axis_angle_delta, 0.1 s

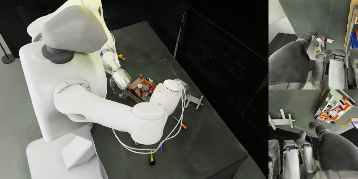R 500 -175 160, 7 22 -97, -100 4 -6, 21, tips -48 -81 197, -44 -108 196, -27 -77 97, -8 -80 92, 11 -86 81. L 265 -8 69, -9 -12 -99, 68 -73 3, 18, tips -45 80 193, -46 107 193, -27 78 98, -5 79 94, 13 85 84. Camera -59 -776 1223, 29 53 -80, 89 -46 1

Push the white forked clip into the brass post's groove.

right position: 0.0 0.0 0.0; gripper: 2.4; thumb: 0.0 0.0 0.0; index: 0.0 0.0 0.0
left position: 1.8 0.1 2.1; rotation: -0.19 0.54 0.82 15.3; gripper: 0.0; index: 0.0 0.1 0.0
